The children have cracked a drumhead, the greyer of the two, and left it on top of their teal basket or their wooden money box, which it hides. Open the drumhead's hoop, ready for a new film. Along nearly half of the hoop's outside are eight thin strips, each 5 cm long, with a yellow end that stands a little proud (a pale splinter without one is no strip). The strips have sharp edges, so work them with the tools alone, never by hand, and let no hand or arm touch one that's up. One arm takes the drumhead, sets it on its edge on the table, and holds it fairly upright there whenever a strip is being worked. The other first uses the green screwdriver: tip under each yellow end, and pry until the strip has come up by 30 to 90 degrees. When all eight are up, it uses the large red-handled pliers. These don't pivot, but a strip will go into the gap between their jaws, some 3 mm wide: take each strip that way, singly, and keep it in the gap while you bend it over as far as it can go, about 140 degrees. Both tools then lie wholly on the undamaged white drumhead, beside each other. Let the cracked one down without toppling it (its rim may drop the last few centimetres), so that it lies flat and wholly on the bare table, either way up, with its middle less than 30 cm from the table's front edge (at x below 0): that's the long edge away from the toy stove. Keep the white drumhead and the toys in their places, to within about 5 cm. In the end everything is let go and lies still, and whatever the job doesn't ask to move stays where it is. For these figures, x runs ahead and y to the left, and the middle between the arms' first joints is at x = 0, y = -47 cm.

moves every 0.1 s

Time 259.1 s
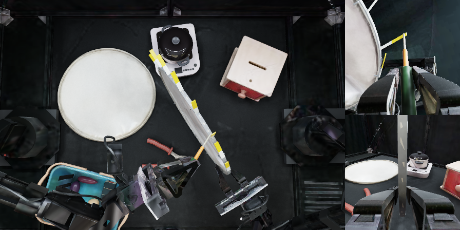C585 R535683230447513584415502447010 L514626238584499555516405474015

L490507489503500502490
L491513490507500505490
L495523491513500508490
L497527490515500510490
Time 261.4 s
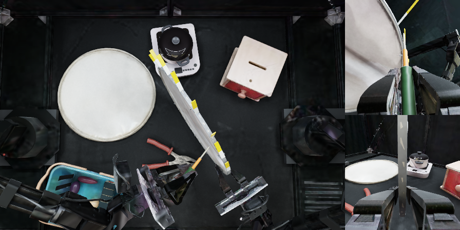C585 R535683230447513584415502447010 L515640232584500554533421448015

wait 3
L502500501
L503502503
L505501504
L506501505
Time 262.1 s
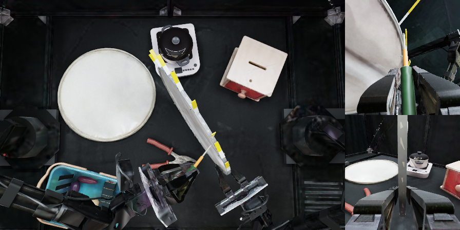C585 R535683230447513584415502447010 L516641233584500554533421448015

L506501503
L507500504
L507497501
L507495499
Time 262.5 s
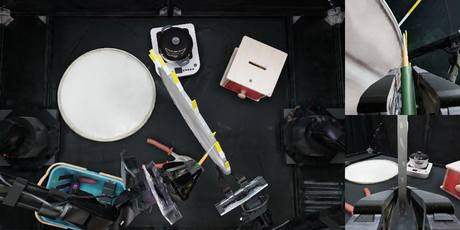C585 R535683230447513584415502447010 L518640234584500554533421448015

L507493494
L508491490
L508490486
L508490483
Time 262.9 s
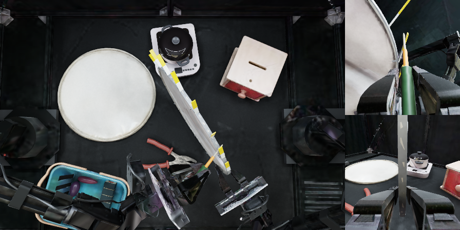C585 R535683230447513584415502447010 L521638233583500555534421448015

L508494481
L507495478
L504498479
L502499479
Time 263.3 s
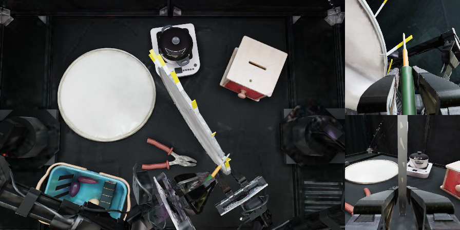C585 R535683230447513584415502447010 L525637228583499556534421448015

L494499482
L488498484
L485502486502502501490
L484506488504502502490
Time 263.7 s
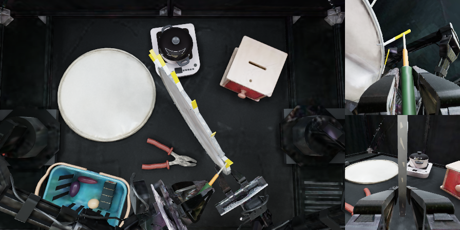C585 R535683230447513584415502447010 L523638224584499555534422447015

L486514492510501506490
L488519495514501508490
L491515497511501506490
L493516496511501506490
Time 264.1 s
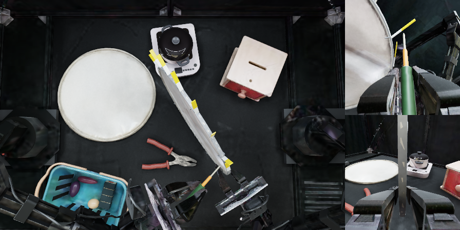C585 R535683230447513584415502447010 L520643223584499554540433437015

L494518497511500506490
L494519496510500506490
L494517496509501506490
L495512496506501504490
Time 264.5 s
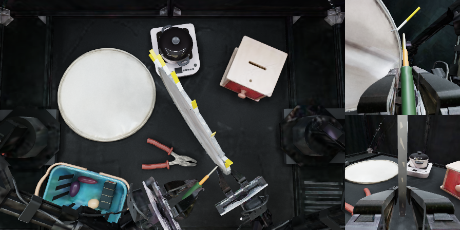C585 R535683230447513584415502447010 L519647223584498555544443431015

L498509498504501503490
L500507499503501502490
L501507501503501502490
L503506501
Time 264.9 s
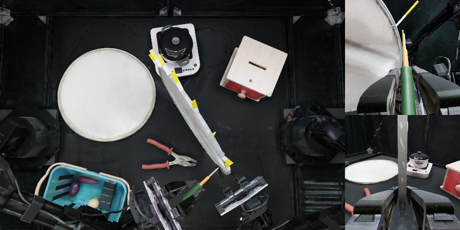C585 R535683230447513584415502447010 L520649222585498553544446428015

L504505504
L503503504
L501500504
hold
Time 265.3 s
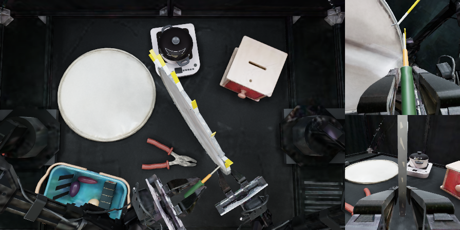C585 R535683230447513584415502447010 L521650223585499553545447428015

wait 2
L501500501
L502499503
L505500504
L506500505
L506500504
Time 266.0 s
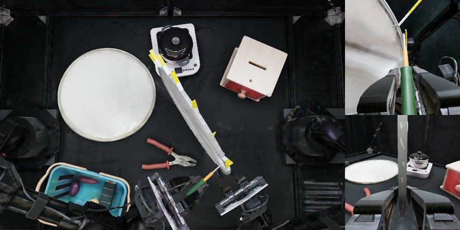C585 R535683230447513584415502447010 L522650225585499553545447428015

L507500504
L507499501
L508498499
L508496493
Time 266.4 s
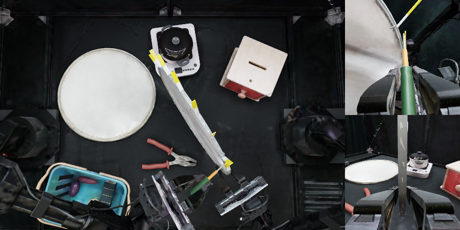C585 R535683230447513584415502447010 L525650225585499553545447428015

L509495488
L509496484
L509496482
L508499479
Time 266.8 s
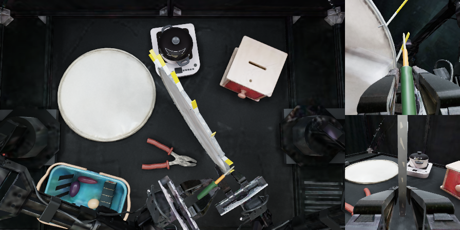C585 R535683230447513584415502447010 L529649222584499555546448428015

L507501478
L505502480
L503504481
L496502482
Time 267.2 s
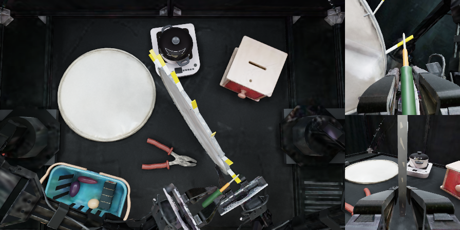C585 R535683230447513584415502447010 L531650218584498555546448428015

L490501483
L486498484
L485499487
L486498491
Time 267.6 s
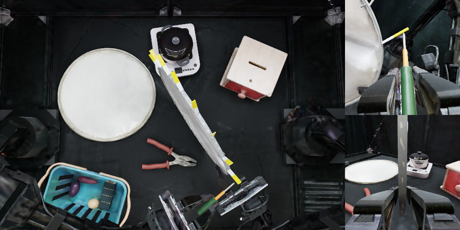C585 R535683230447513584415502447010 L528652213584499554546448427015

L487496494
L488494495
L488493494
L487494493
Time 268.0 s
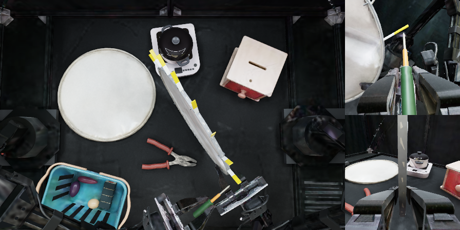C585 R535683230447513584415502447010 L526652212584499554546449427015

L489495494
L491494496
L494494499
L495494499
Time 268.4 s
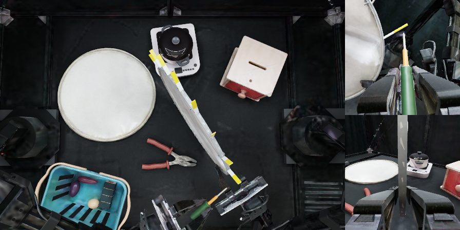C585 R535683230447513584415502447010 L524652211584499554546449427015

L495494499
L495494499
L496496498
L497499498
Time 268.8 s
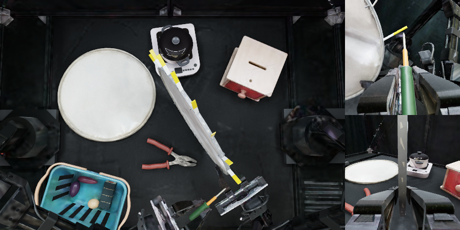C585 R535683230447513584415502447010 L523651211584498554545447428015

L499499500
hold
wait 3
L488506506500500502490
L475511513501500504490
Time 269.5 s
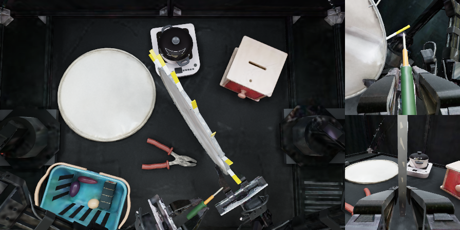C585 R535683230447513584415502447010 L521652212584500554546448428015

L473510513502500504490
L475512518502501505490
L476517523502501506490
L477519528502501506490
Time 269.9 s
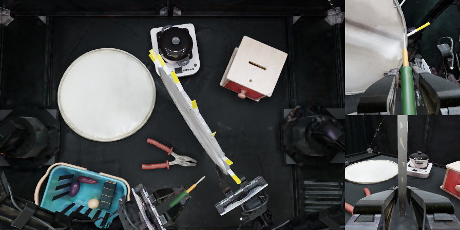C585 R535683230447513584415502447010 L511656218585504552547451426015

L485514522502501504490
L485515525503500505490
L482517528503501505490
L479519532503501506490
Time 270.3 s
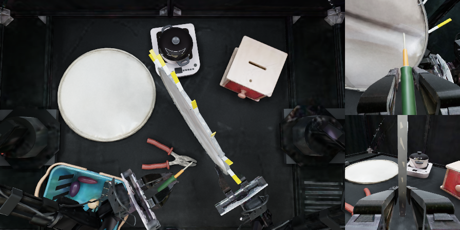C585 R535683230447513584415502447010 L504660226586508551548455425015

L486515525503500505490
L486516525503500505490
L482519526503501506490
L479521532503500507490
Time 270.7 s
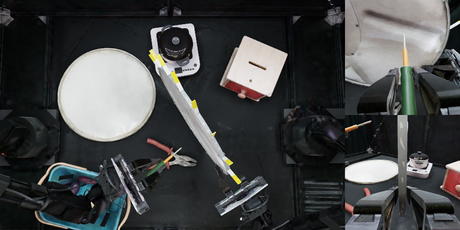C585 R535683230447513584415502447010 L498664235586511550550460423015

L485518524503500506490
L485518524503500505490
L482521527503501506490
L478523532504500507490
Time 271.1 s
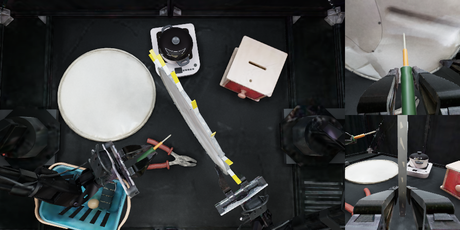C585 R535683230447513584415502447010 L491669243586515549551464422015

L484519524503500506490
L484519524503500506490
L482522526503501507490
L478524532504500508490
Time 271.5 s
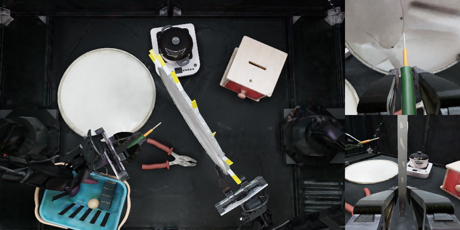C585 R535683230447513584415502447010 L484674252586519548552468420015

L484519525503500506490
L484520524503500507490
L481522526503501507490
L477526532503500508490
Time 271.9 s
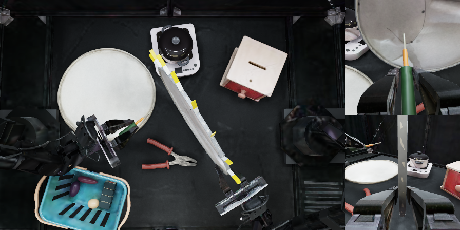C585 R535683230447513584415502447010 L477678260585523547552473419015

L483521525503500507490
L483521524503500507490
L480523526503501508490
L476525532504500509490
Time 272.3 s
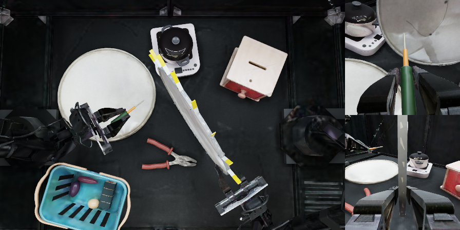C585 R535683230447513584415502447010 L471683269584526547552478418015

L482521525503500508490
L481521524502500507490
L479523526502501508490
L475527532503500509490
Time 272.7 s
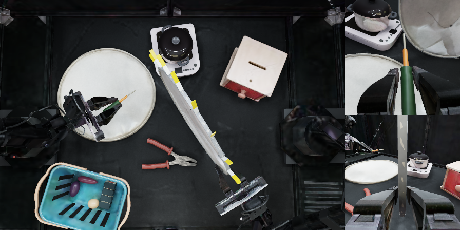C585 R535683230447513584415502447010 L464688277583530546553482417015

L481522524502500508490
L481523523502500508490
L479525523502502509490
L474527531502500510490
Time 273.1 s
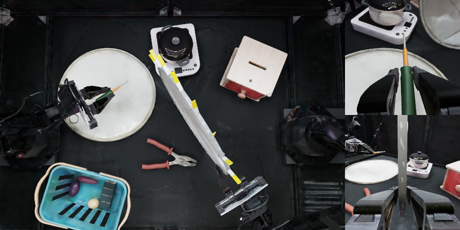C585 R535683230447513584415502447010 L457692286582533546553488416015

L480523523501500508490
L480523521501501508490
L479525522500502508490
L474527530500500509490
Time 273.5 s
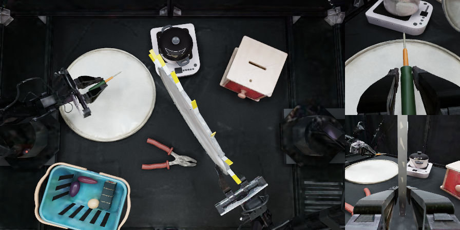C585 R535683230447513584415502447010 L450698294580538546552494415015

L480522521499500507490
L483522520499500505490
L484524522500501505490
L483523524499500505490
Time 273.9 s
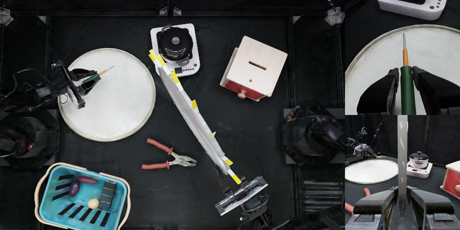C585 R535683230447513584415502447010 L443704301578542546551498414015

L489524516499499503490
L495527507
L498525502
L498521502
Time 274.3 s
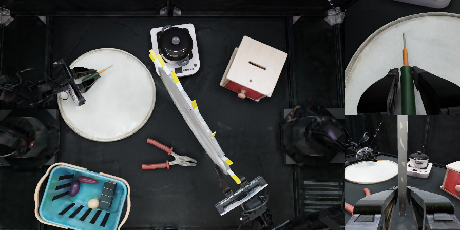C585 R535683230447513584415502447010 L442711303578543545550500413015

L498516503
L497513503
L497510502498499501523
L498508501498499501523
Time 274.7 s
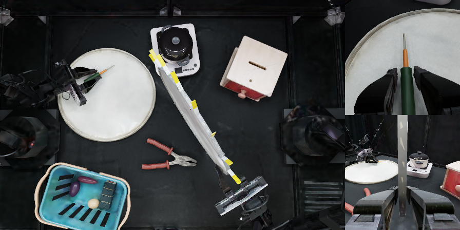C585 R535683230447513584415502447010 L442713304578543545550499414026

L497506502499498501517
L497507501
L498507500
L498507500
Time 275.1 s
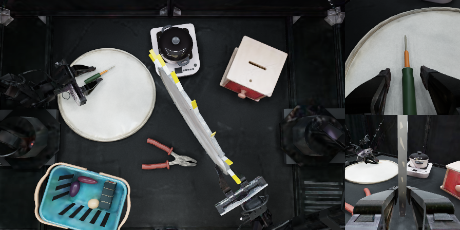C585 R535683230447513584415502447010 L442714304577544546551499414035

L499504500
L499502499
hold
L500489500
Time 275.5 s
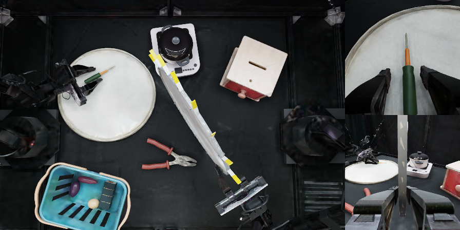C585 R535683230447513584415502447010 L441714304577544546552499414035

L502476499
L515473497499505502500
L527479491499510504500
L527487492500510503500
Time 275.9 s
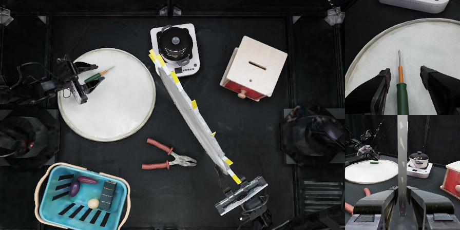C585 R535683230447513584415502447010 L447707303579547540546499411035

L530491492500509503500
L533493491499509504500
L540492487499512504500
L528494491500508502500
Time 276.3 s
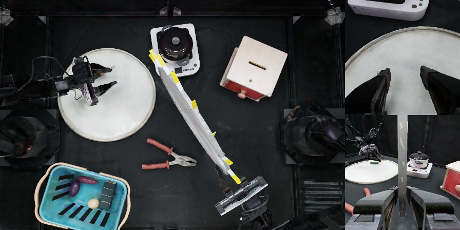C585 R535683230447513584415502447010 L458705299580551530535500406035

L528494490501507502506
L531495487500507502506
L538495481499510503500
L527496487499507502500
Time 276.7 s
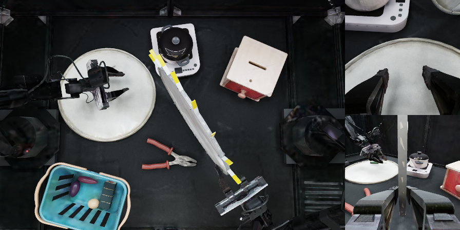C585 R535683230447513584415502447010 L468704294581554521525501403041

L526496486500506501500
L528498483500506502500
L535497476500509502500
L525498482500506502500
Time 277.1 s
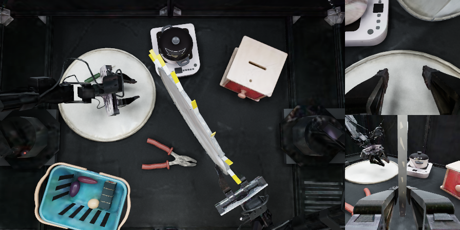C585 R535683230447513584415502447010 L477705287581557514516501401041

L524497481500505501500
L526498478499505501500
L531498471499508502500
L523497479499506501500
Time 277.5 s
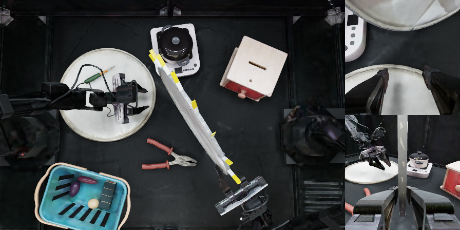C585 R535683230447513584415502447010 L485705279580559507508501400041

L521497479500505501506
L522498475500505501506
L527497467500507501500
L520498476500505501500
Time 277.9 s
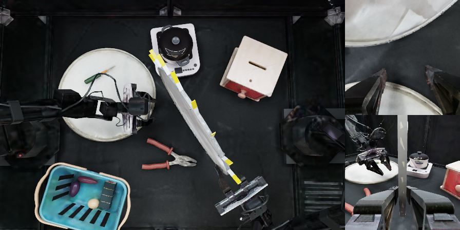C585 R535683230447513584415502447010 L492706270579561501500501400047

L518498476500504500500
L519499473499504501500
L523498464499507501500
L517497472500505500500
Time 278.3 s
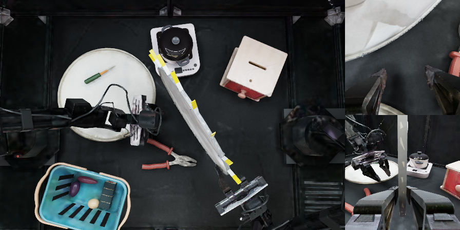C585 R535683230447513584415502447010 L498707260577563495494500400047

L515497474500505500505
L516498470500505500505
L518498463500506500500
L514497471500505500500
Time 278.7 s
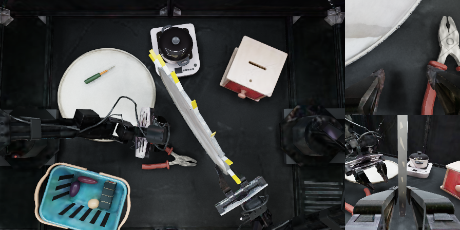C585 R535683230447513584415502447010 L502709249576565490487500401051

L512497472499504500500
L511498474499503500500
L511498471499504500500
L510497473500504500500
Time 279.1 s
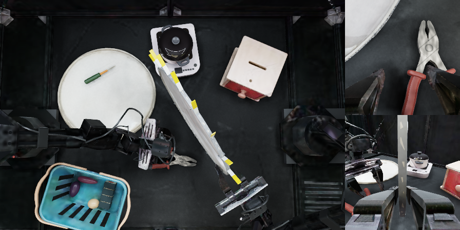C585 R535683230447513584415502447010 L505710240574566486482500402051

L509496479
L508495484499502499500
L507495486
L506494489
